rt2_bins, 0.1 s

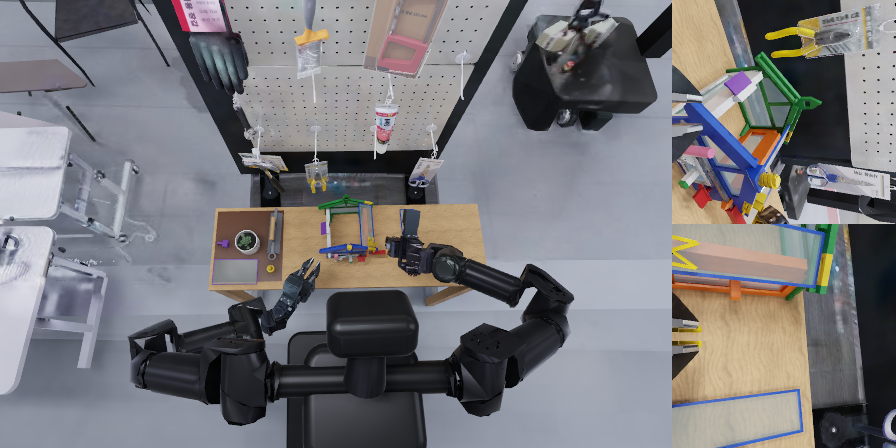R 395 -149 167, 48 16 -86, 0 -98 -18, 13. L 311 114 204, 81 -48 -33, -51 -86 0, 17. Camera 63 48 1354, 32 -1 -95, -3 -100 0

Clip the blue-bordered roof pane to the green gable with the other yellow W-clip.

0 137 133 132 136 128 128 255 128 128 128 128 128 128 215
